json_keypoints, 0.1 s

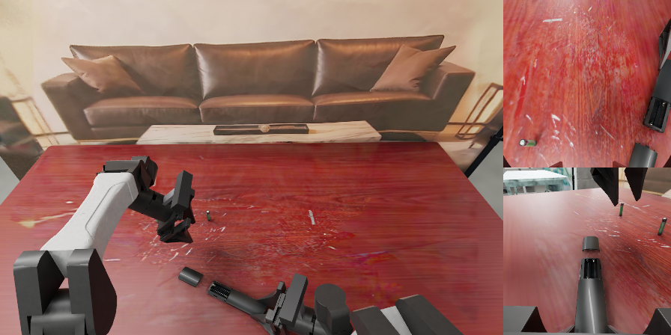R 321 -21 9, 40 88 -25, 91 -41 0, 33. L 482 159 95, 8 -71 -70, -100 -5 -7, 54. Camera 81 -7 703, 73 1 -69, 1 -100 0
{"right": {"points": [272.9, -126.5, 38.2, 296.8, -9.6, 8.6, 345.1, -31.5, 8.8]}, "left": {"points": [472.3, 244.6, 178.9, 445.2, 157.2, 92.9, 518.5, 160.5, 97.9]}}

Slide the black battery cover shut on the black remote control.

{"right": {"points": [266.3, -128.0, 30.4, 295.3, -14.8, -3.4, 331.3, -31.5, -5.0]}, "left": {"points": [450.1, 229.9, 198.9, 406.6, 166.3, 99.8, 479.2, 154.8, 102.6]}}
